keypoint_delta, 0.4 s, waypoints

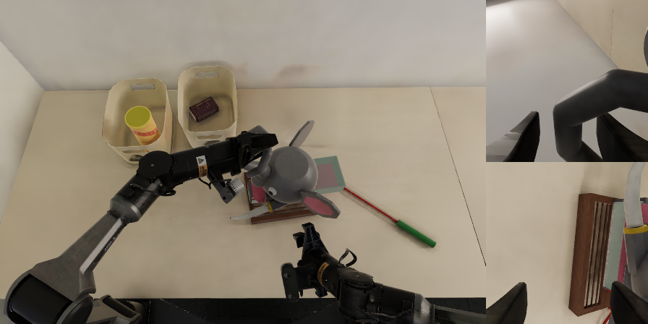R 127 759 125, -26 83 49, -20 -54 82, 60. L 42 560 298, 92 17 36, -23 96 14, 42. Camera 915, -1 91 42, 100 1 0

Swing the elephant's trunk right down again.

R500500500501502496499498504 L503501501500503501502495499
